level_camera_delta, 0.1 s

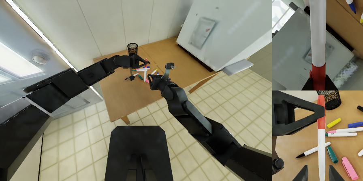R 85 337 287, -45 32 84, 86 40 31, 23. L 56 323 380, 93 26 25, -36 67 65, 12. Base. Camera 470, 0 87 50, 100 0 0

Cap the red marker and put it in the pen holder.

R507476523506487494501 L482482557513487509488 B500500500
